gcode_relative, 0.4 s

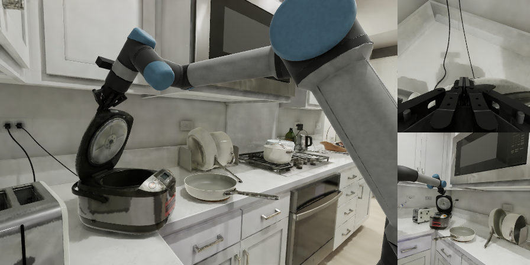R 737 439 400, 59 30 -75, 45 -89 0, 1. Camera -21 568 393, 80 -59 -9, -59 -81 3

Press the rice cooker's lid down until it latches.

G91 G1 X-55.2 Y-39.9 Z-55.8 A-2.9 B5.5 C2.9 S0.0
